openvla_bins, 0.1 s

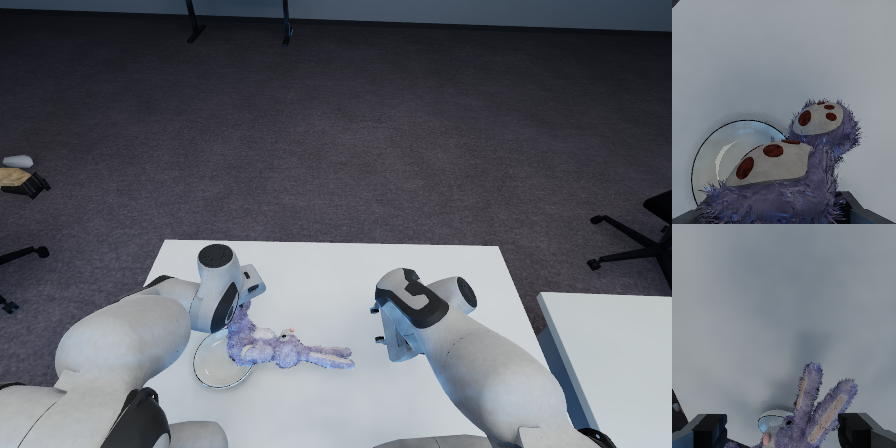R 108 264 916, -58 44 68, 13 88 -46, 62. L -287 234 952, -13 60 79, 82 -38 42, 45. Camera 1070, 2 -68 -73

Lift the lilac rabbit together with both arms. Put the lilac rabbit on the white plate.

133 124 124 128 128 119 205 117 128 129 128 135 134 114
